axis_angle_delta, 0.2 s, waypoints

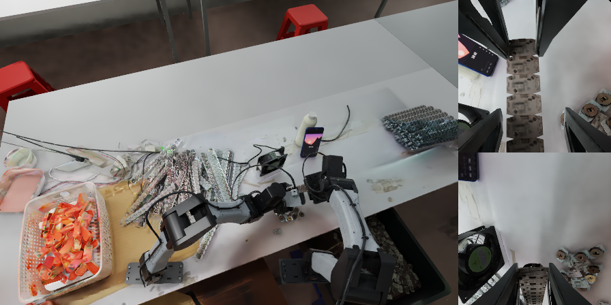R 277 -299 119, 41 6 -91, -88 -26 -41, 30. L 265 -235 89, 44 -75 -49, -87 -23 -43, 59. Camera -88 4 974, 53 0 -85, -1 -100 -1

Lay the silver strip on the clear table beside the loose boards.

right position: -0.2 0.0 -0.2; rotation: 0.45 0.42 -0.79 0.9; gripper: 0.0
left position: -0.8 1.4 1.4; rotation: -0.96 -0.27 0.00 1.5; gripper: 5.9
